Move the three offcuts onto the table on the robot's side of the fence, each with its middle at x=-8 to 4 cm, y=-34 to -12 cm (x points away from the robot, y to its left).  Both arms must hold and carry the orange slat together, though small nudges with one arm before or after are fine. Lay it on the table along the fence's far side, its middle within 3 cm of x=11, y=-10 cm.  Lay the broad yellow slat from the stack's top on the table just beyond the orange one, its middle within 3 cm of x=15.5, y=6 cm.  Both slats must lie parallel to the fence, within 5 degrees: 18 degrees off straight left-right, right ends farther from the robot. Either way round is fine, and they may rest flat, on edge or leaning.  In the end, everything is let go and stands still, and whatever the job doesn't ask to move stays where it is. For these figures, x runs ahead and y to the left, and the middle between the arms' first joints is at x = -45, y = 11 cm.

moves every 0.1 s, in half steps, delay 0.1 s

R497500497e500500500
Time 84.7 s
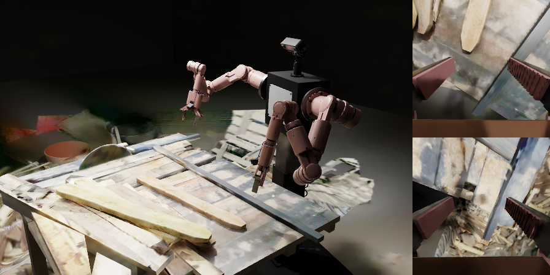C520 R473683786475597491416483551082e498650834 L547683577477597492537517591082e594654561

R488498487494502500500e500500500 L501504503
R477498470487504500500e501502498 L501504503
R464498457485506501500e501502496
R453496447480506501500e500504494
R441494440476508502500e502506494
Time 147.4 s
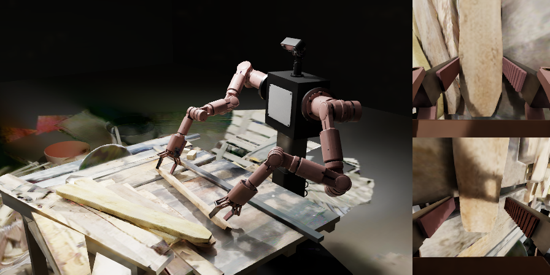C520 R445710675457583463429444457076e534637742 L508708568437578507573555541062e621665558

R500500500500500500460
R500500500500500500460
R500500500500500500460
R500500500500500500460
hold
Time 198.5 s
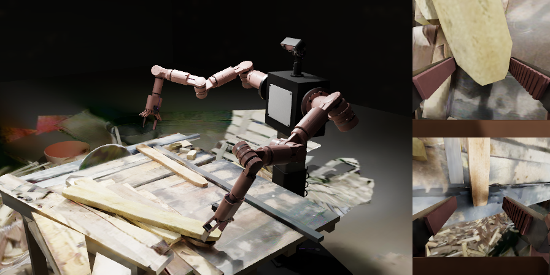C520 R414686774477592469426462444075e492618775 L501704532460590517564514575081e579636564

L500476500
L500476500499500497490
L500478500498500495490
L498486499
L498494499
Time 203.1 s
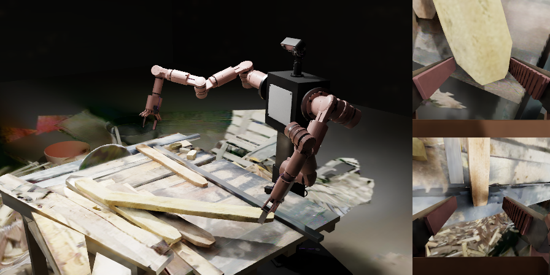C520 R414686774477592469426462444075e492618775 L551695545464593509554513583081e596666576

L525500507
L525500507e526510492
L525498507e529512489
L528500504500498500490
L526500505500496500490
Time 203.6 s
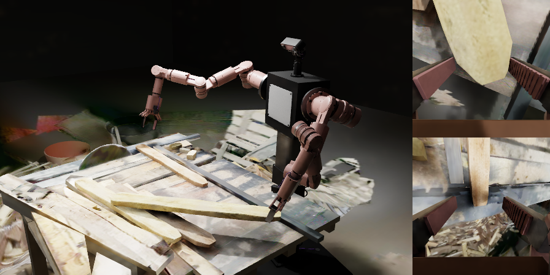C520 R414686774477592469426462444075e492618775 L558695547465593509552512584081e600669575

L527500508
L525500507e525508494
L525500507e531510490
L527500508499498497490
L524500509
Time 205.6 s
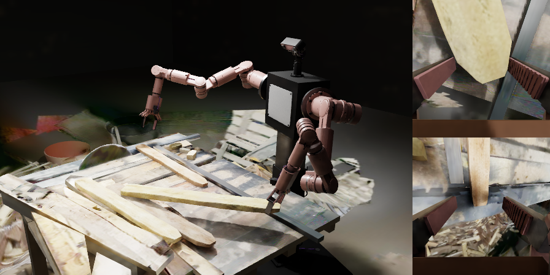C520 R414686774477592469426462444075e492618775 L560696563470595512559509580080e614671569

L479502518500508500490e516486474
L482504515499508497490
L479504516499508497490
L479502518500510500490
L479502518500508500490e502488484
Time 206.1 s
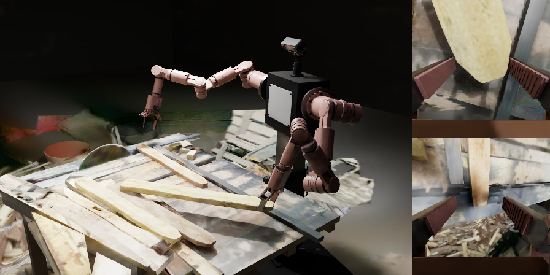C520 R414686774477592469426462444075e492618775 L554697568471595514564508577080e614669566

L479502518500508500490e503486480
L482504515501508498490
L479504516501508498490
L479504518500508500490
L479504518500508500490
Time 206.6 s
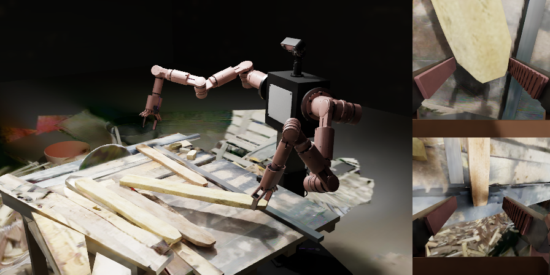C520 R414686774477592469426462444075e492618775 L549698572473595516568507573080e612667564

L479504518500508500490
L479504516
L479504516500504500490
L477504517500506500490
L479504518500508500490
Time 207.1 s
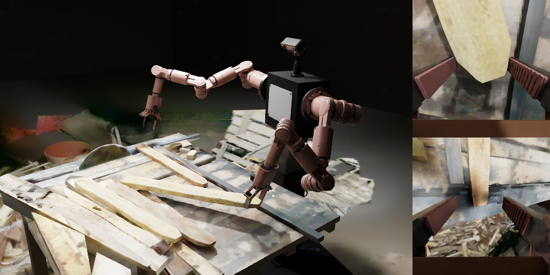C520 R414686774477592469426462444075e492618775 L543699577474595517572507569080e608666565

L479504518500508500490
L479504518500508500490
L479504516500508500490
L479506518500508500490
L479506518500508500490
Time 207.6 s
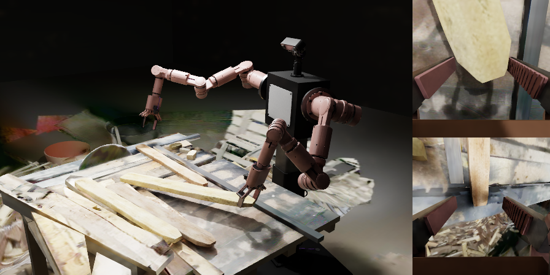C520 R414686774477592469426462444075e492618775 L538700581475595519575506566079e603665566

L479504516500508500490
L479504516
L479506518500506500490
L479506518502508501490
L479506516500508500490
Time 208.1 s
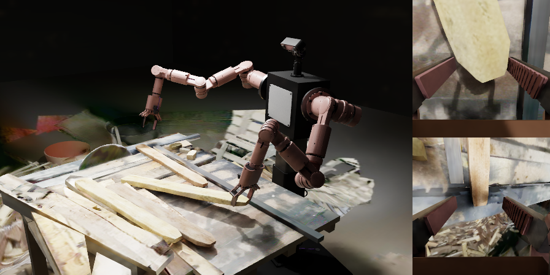C520 R414686774477592469426462444075e492618775 L532702586477595521579506562079e599665568

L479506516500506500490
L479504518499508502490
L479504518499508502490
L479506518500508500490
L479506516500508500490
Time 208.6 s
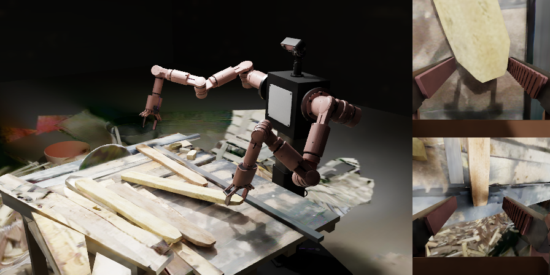C520 R414686774477592469426462444075e492618775 L526703590478595522581506558079e595664570

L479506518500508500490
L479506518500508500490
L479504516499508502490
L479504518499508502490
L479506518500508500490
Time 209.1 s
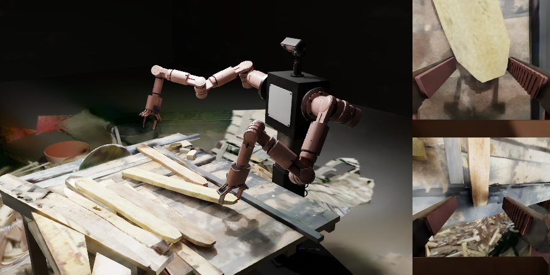C520 R414686774477592469426462444075e492618775 L521705594479595523584506554079e591662571

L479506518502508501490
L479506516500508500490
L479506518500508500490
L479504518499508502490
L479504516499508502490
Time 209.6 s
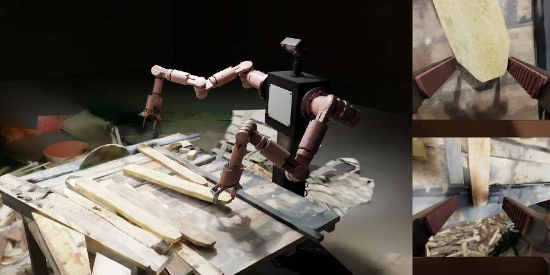C520 R414686774477592469426462444075e492618775 L515707599480595525587505549079e587660574

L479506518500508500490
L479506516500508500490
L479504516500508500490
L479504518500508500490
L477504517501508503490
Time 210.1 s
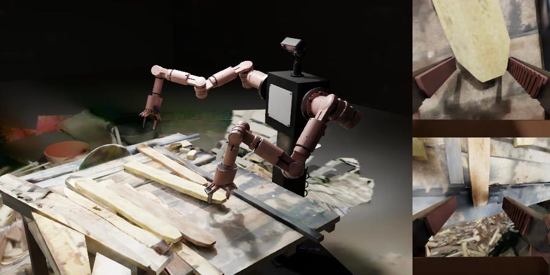C520 R414686774477592469426462444075e492618775 L510708603482595527590505544079e582658576

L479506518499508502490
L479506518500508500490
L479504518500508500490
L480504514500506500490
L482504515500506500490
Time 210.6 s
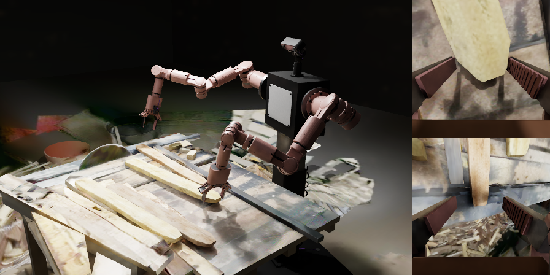C520 R414686774477592469426462444075e492618775 L504710608483594528592505539079e578655579

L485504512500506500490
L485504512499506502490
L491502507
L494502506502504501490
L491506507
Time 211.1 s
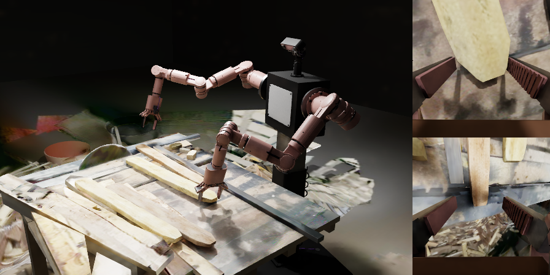C520 R414686774477592469426462444075e492618775 L501711610484594529593505537079e575653581

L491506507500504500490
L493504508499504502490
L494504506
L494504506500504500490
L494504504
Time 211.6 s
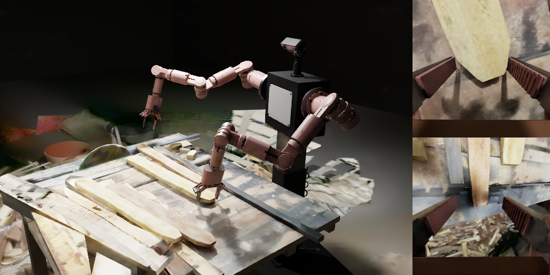C520 R414686774477592469426462444075e492618775 L499713612484594530593505535079e574653583

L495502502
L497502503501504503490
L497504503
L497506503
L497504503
